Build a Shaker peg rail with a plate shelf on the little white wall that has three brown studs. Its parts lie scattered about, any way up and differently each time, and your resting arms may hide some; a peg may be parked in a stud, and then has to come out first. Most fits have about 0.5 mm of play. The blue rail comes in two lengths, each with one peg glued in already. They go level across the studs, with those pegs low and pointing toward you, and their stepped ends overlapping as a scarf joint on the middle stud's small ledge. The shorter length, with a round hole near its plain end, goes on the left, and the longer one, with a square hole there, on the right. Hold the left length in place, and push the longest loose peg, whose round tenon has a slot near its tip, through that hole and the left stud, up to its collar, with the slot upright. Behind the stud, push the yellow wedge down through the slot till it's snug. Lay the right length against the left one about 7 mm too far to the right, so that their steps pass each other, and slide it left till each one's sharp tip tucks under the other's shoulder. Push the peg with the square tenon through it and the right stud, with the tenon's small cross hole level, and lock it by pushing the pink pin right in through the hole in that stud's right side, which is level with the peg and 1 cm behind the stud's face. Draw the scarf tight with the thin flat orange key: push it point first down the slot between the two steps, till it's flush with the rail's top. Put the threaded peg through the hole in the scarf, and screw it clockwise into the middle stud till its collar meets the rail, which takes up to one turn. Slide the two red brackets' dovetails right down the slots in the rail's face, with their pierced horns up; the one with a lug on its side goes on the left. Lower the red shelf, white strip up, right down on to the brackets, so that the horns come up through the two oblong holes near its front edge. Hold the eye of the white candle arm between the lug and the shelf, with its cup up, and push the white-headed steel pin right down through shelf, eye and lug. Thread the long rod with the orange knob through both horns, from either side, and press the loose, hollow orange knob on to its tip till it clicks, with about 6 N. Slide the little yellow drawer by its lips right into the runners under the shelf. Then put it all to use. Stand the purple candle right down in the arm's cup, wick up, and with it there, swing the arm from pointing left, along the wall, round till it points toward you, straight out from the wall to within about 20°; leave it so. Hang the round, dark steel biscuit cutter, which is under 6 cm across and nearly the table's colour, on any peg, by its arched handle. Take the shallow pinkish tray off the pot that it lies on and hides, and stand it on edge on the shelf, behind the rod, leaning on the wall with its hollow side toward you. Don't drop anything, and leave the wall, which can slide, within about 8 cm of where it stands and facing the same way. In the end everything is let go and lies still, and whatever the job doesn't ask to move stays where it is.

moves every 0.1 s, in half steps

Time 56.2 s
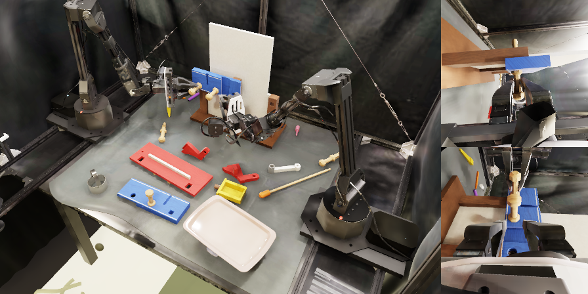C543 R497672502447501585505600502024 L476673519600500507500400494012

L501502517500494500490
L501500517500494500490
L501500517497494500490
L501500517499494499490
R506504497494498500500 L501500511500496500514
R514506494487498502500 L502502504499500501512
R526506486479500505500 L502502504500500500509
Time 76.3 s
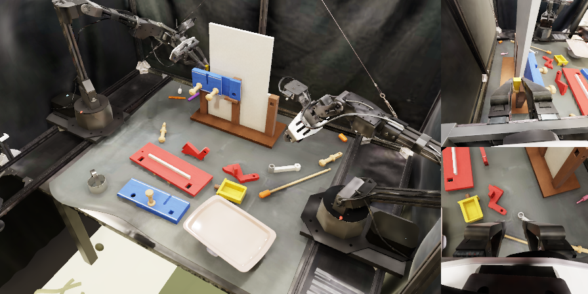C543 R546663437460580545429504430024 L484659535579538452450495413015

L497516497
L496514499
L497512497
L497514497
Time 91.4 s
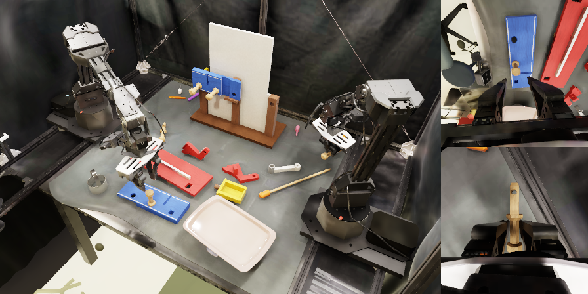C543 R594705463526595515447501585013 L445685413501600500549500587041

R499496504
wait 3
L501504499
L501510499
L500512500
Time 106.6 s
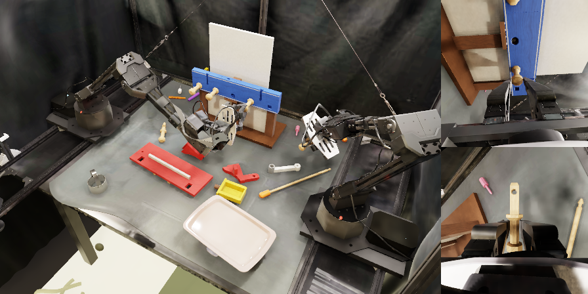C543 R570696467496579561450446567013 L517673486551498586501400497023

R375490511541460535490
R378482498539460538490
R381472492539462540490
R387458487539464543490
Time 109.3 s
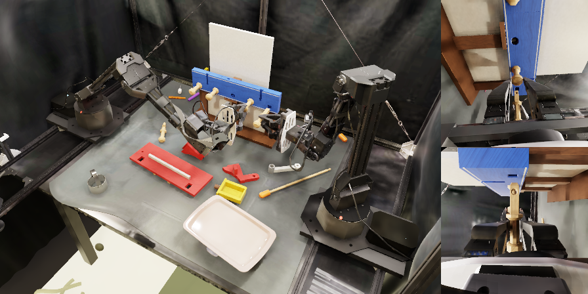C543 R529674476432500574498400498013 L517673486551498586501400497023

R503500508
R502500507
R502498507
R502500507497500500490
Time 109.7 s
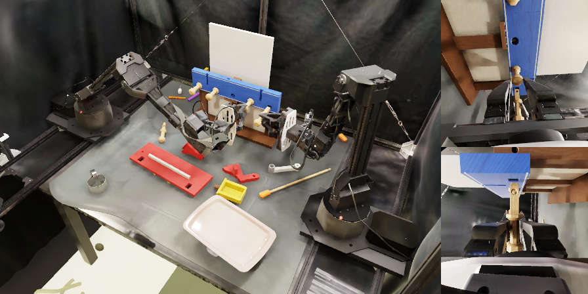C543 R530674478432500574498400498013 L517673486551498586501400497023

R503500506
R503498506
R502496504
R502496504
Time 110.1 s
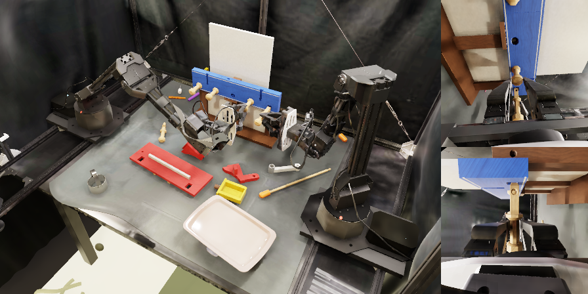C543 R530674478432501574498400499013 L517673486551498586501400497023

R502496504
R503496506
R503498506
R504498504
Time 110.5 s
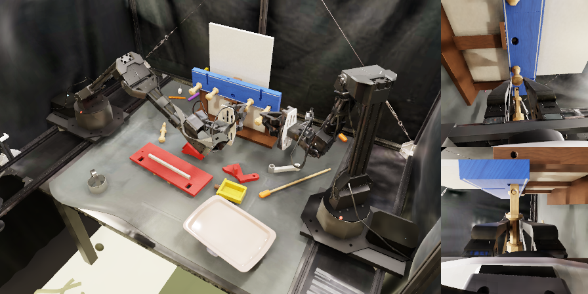C543 R530674479432501573497400499013 L517673486551498586501400497023

R505498507
R506500511
R509498514
R509500517
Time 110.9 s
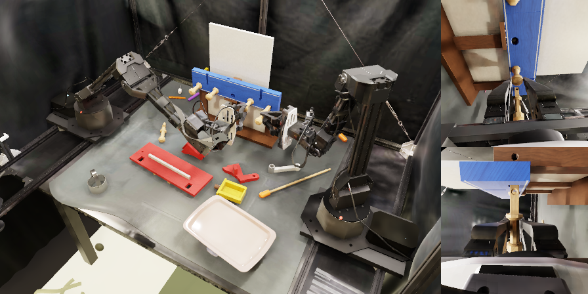C543 R531674479431501572497400499013 L517673486551498586501400497023

R512500519
R500500500500500500490
R500500500
hold
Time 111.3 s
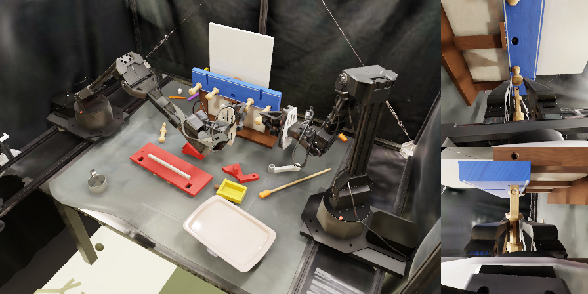C543 R530674479430501572497400499012 L517673486551498586501400497023

hold
hold
R500500497
R494500492500500500490
R495502488
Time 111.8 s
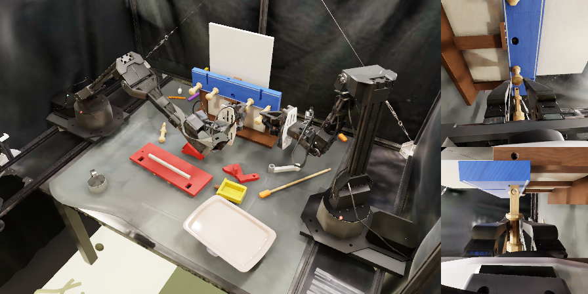C543 R530674479431501572498400499012 L517673486551498586501400497023

R492502482
R495502482500496500490
R496504483500492500490
R499504489500494500490
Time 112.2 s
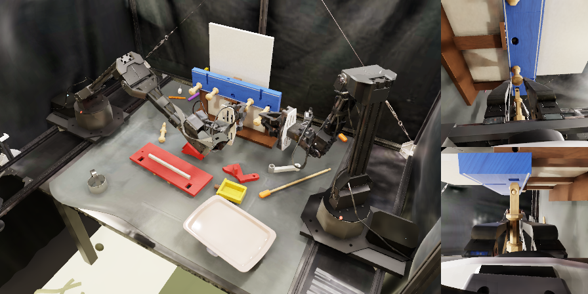C543 R529674478429500571498400498012 L517673486551498586501400497023

R501504493
R500504494
R500504494
R500504494
R500504494
R501504496
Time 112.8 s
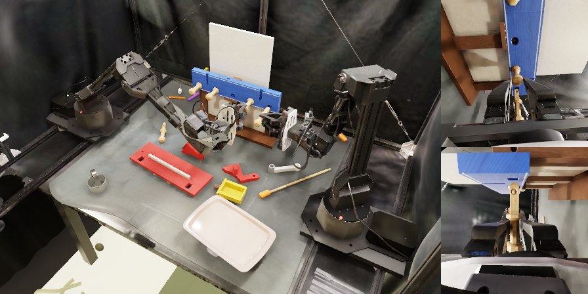C543 R530674477429500570498400498013 L517673486551498586501400497023

hold
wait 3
R501498501
R504498504
R505498507
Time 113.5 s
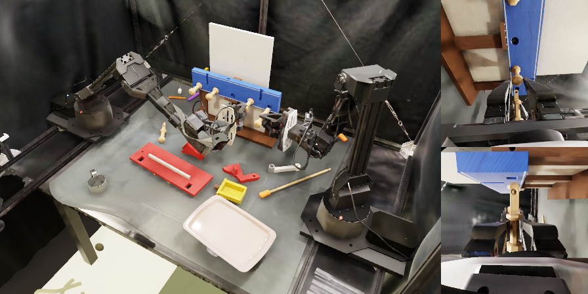C543 R530674477429501570498400499013 L517673486551498586501400497023

R505496507
R503496508
R503494508
R502492510
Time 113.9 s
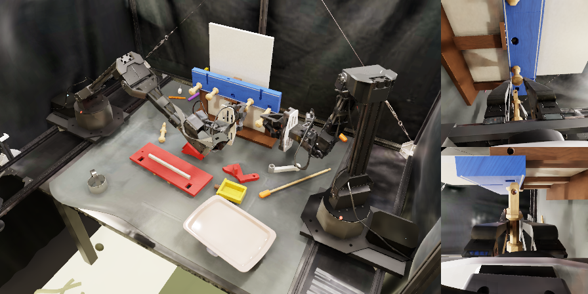C543 R531675477429501570498400500013 L517673486551498586501400497023

R502492510
R503492511
R502492510
R502494510
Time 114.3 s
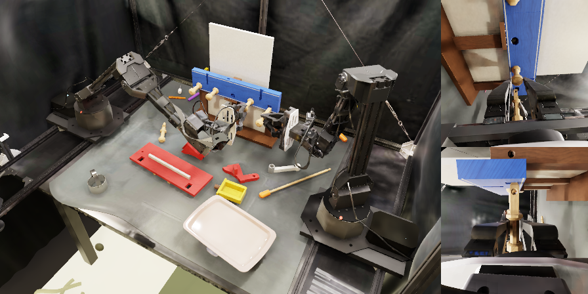C543 R531675478429501570498400500013 L517673486551498586501400497023

R502494510
R504494514
R505494518
R510494522
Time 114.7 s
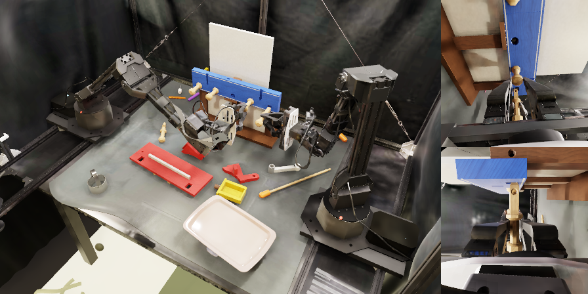C543 R531675478427501569498400499013 L517673486551498586501400497023

R513494525
R516494528
R519494533
R520492534501508501490
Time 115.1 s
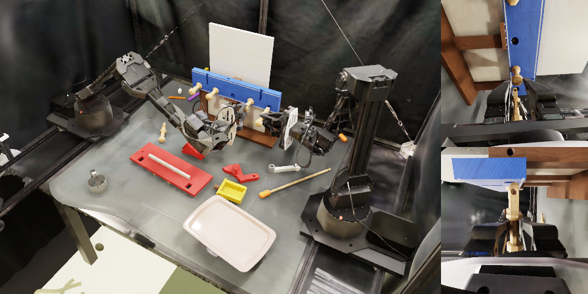C543 R530675478425502567498400500013 L517673486551498586501400497023

R500500500500500500490
R500500500
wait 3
R499500499
R498500496
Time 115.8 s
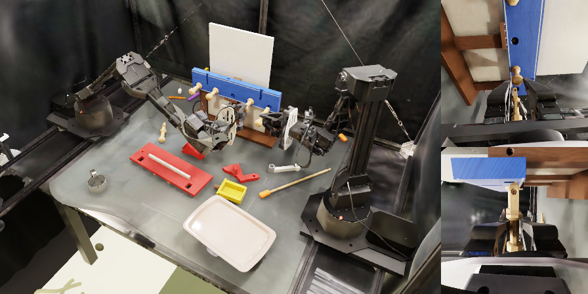C543 R530675478426502567498400500013 L517673486551498586501400497023

R495500493
R494498492
R494494492501502501490
R494490492504508501490
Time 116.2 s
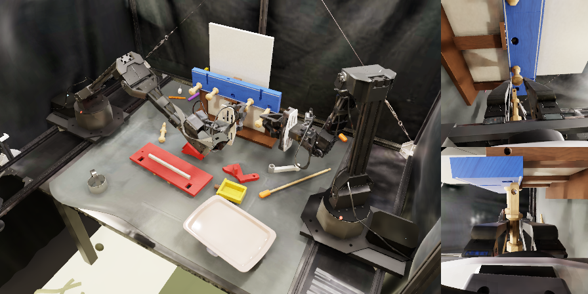C543 R530675478428502569498400500013 L517673486551498586501400497023

R494490495504506501490
R493490493
R496492496
R496492496
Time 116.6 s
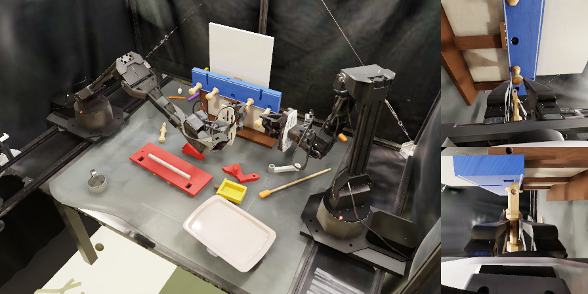C543 R530675477430501571498400500013 L517673486551498586501400497023

R494492495
R496490496
R496494496
R497498497
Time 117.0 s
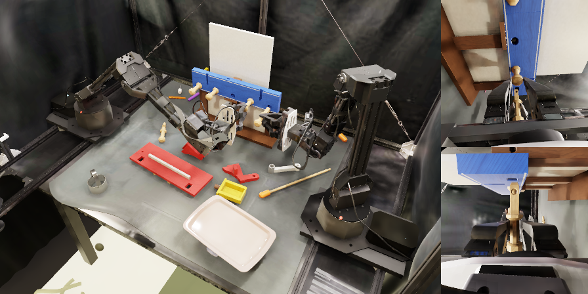C543 R530674477429500571498400499013 L517673486551498586501400497023

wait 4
R503498503
R504498504
R507496507
R510498509
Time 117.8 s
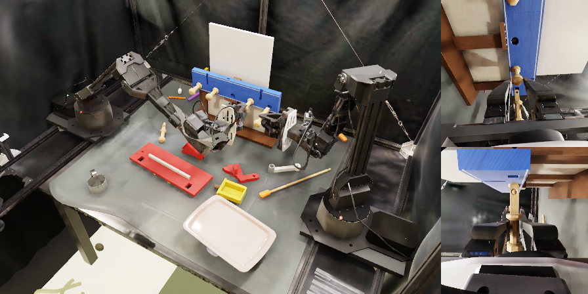C543 R529674477428500570498400498013 L517673486551498586501400497023

R511498512
R509498514
R508498512
R506498514
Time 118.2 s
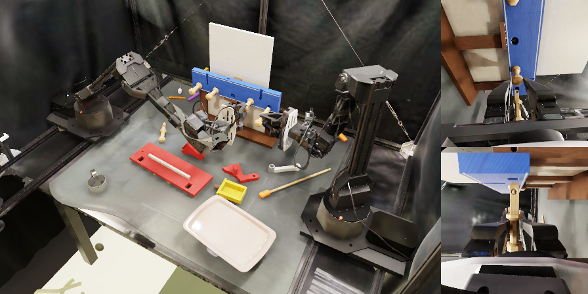C543 R530674477428501570498400498013 L517673486551498586501400497023

R506496514
R508498515
R508498515
R506498514
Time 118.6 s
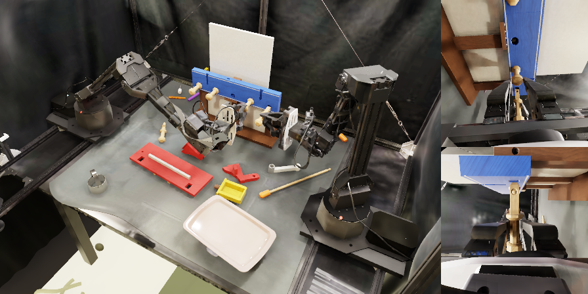C543 R530674478428500570498400498013 L517673486551498586501400497023

R509500517
R511500518
R511500521
R511502521
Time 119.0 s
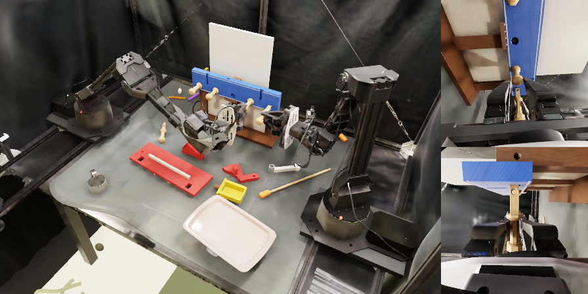C543 R531673479428500569498400498013 L517673486551498586501400497023

R511504521
R512504522
R512502522
R514500523
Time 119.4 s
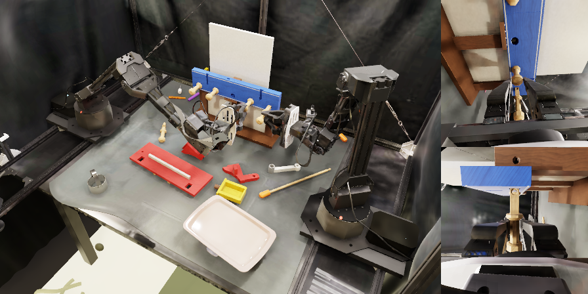C543 R531673480428500569498400498013 L517673486551498586501400497023

R514500523
R515502525499506501490
R517502526499506501490
R517502529499506501490
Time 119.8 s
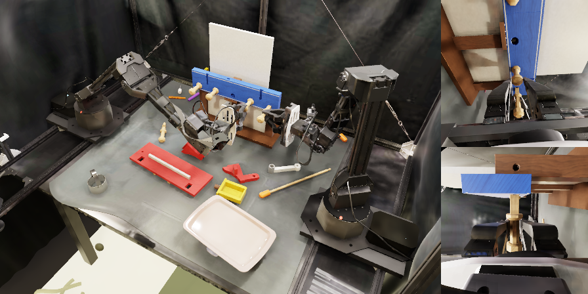C543 R532673482428500569498400498013 L517673486551498586501400497023

R517502529499506501490
R517502529
R517502529
R517502529
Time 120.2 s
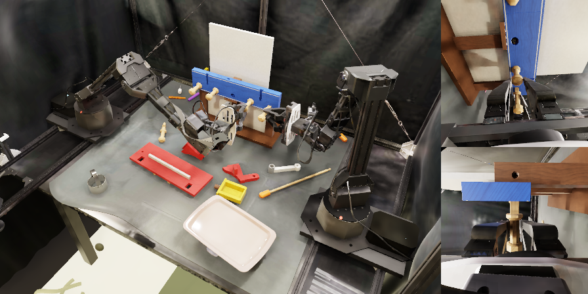C543 R533674483428500569497400498013 L517673486551498586501400497023

R517502529499506501490
R500500500500500500490
R500500500
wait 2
L500500500500500500514
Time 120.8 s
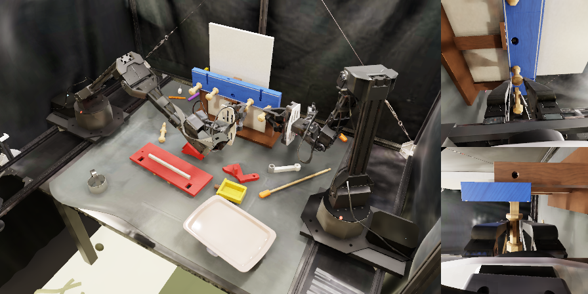C543 R533674483427500569497400498013 L517673486551498586501400497023

L500498500500500500512
L500498500500500500510
hold
L498504493
L495502485
L490502481
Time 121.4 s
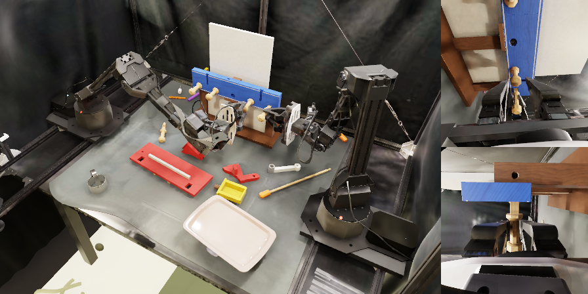C543 R533674483428500569498400498013 L516672486550498587500400497033

L489504477
L482504460
L476504449
L471510452493500499500
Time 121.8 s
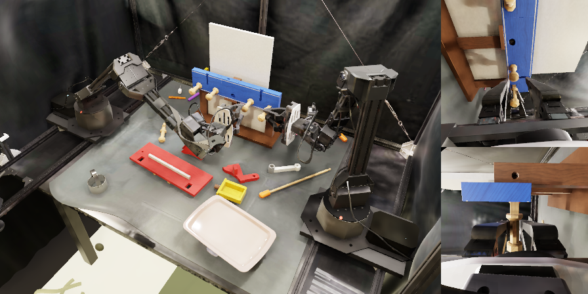C543 R533674483428500569498400498013 L514671482550497587500400497033

L468516463489496498500
L463522491473488489500
L457520512459480482500
L442514526446474473500
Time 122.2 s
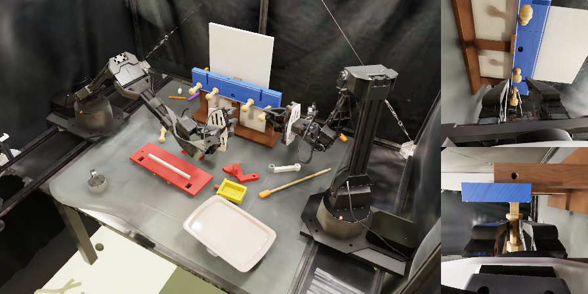C543 R533674484428500569498400498013 L506674480543509590489402515033

L431514532439468469500
L424512534435464468500
L421510534433462467500
L420506535433460464500
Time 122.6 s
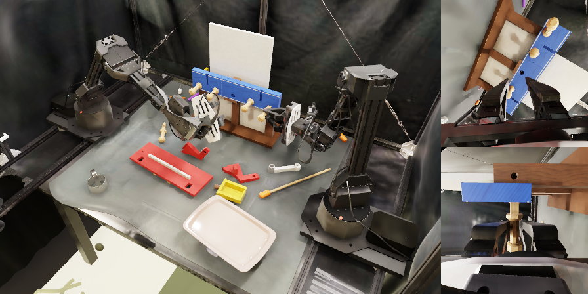C543 R533674484428500569498400498013 L494673485530536588460421546033

L421506537434458462500
L421504534436458461500
L421504534438456461500
L421506528438456461500
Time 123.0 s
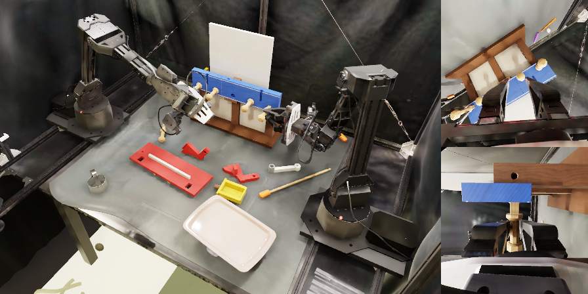C543 R533674484428500569498400498013 L481671491522562575429457556033

L421508525438454461500
L419510518438450461500
L421512513440448462500
L422514503440444465500
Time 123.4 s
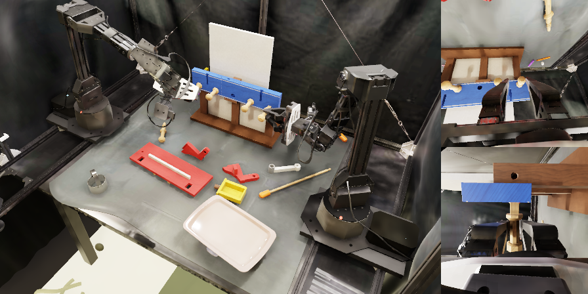C543 R533674484428500569498400498013 L468668495522581555408499538033

L423514498440442468500
L423516493439440472500
L426516487438438473500
L427516480438436476500
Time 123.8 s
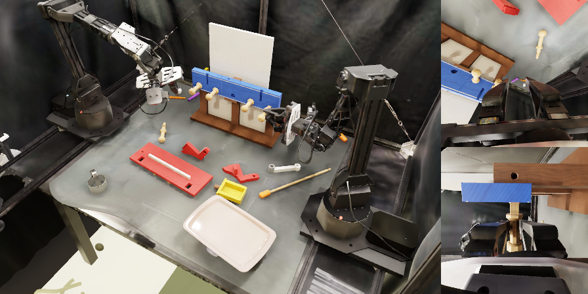C543 R533674484428500569498400498013 L455666495524592531404527497033

L431514478438436479500
L434510475437434483500
L436508475437434486500
L439504475437436486500
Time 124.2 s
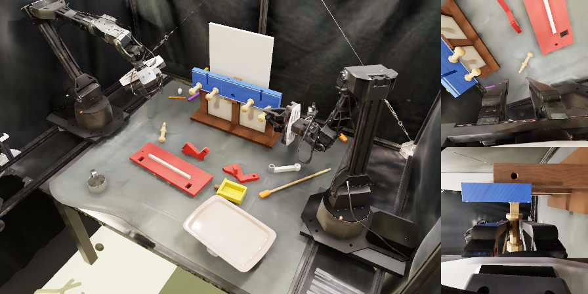C543 R533674484428500569498400498013 L443664493531595505419529449033

L444502476437438486500
L451500480441444487500
L460500485447450490500
L470502489456460492500
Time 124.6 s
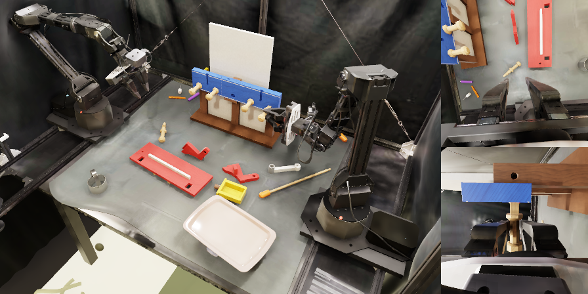C543 R533674484428500569498400498013 L433661492544589485444514418033

L475504491461466492500
L484504494471476493500
L490506493479482497500
L498508493489490501500
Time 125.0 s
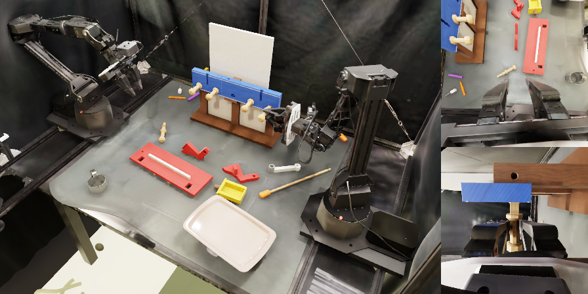C543 R533674484428500569498400498013 L429659493553581477457503410033

L504512493493496505500
L508514491497498506500
L510516492499500507500
L510516492500500508500
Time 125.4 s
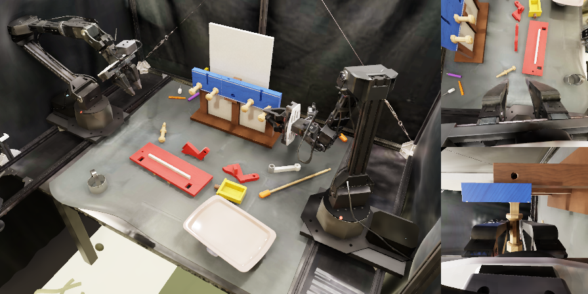C543 R533674484428500569498400498013 L429659493554581476458502409033

L508516491500500508500
L507512493500500506500
L504506496
L503502497
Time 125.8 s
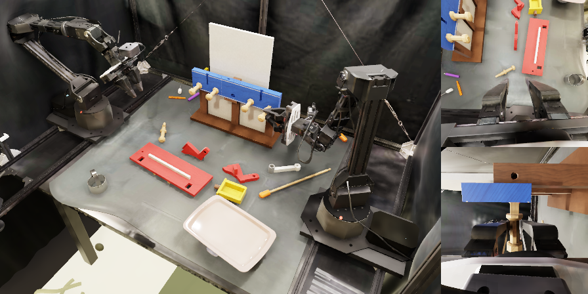C543 R533674484428500569498400498013 L430660493552582477458501409033

hold
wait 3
R500500497
R498502496
R497502494499502501490
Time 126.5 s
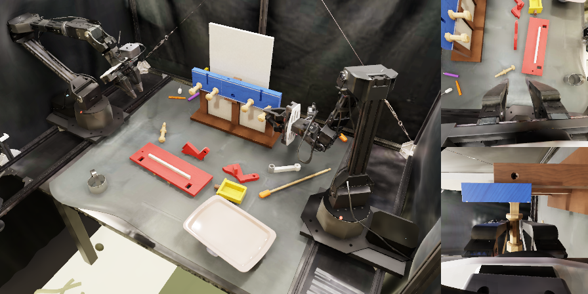C543 R533674484428500569498400498013 L430660492552582477458501409033

R498502493
R498504493
R500504494
R500506494
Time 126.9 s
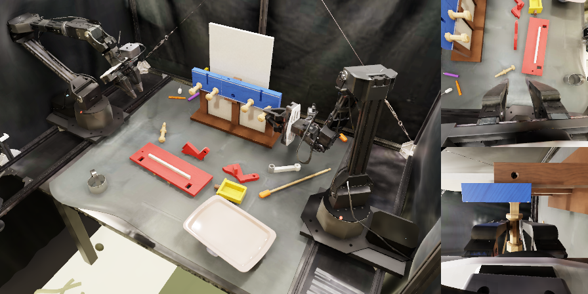C543 R533674483428500570498400498013 L430660492552582477458501409033

R501506496
R503504500499502501490
R504504504
R504502504
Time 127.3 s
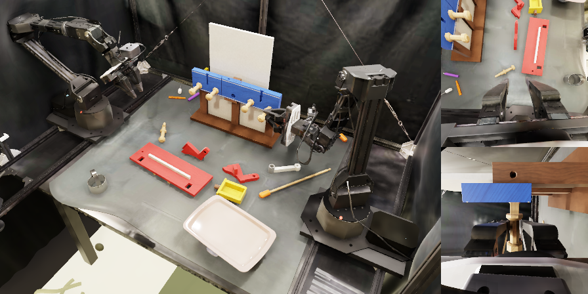C543 R533674483428500570499400498013 L430660492552582477458501409033

R507502507
R508502510
R509502511
R512500516
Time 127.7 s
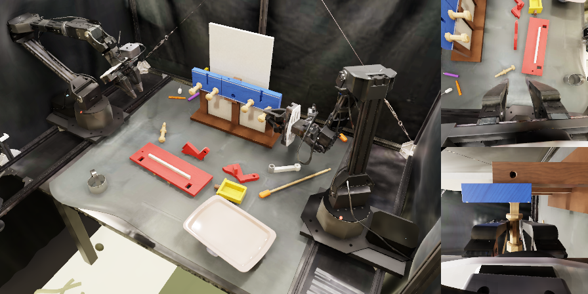C543 R533674483428500569498400498013 L430660492552582477458501409033

R514500521499504501490
R517500523499506501490
R518502525497506500490
R520502526497508500490
